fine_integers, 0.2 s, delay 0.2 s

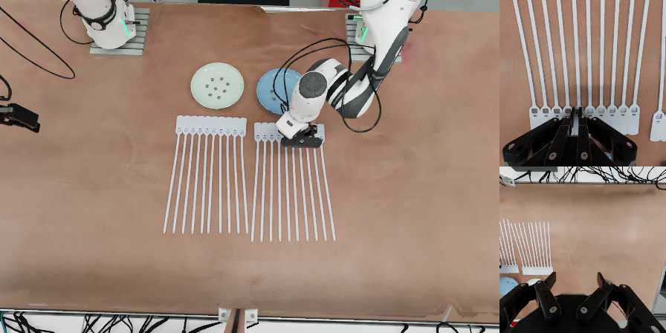R 579 -482 409, -9 0 -100, -3 -100 1, 89. L 416 185 17, -1 2 -100, -2 -100 -2, 12. Camera 860 20 1022, -31 1 -95, -2 100 1
57908,-48187,40870,31341,-545,-1420,8880,41635,18510,1700,-31258,373,188,1174

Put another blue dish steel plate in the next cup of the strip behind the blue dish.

57908,-48185,40874,31342,-545,-1419,8880,41469,18165,2503,-31402,238,261,1164
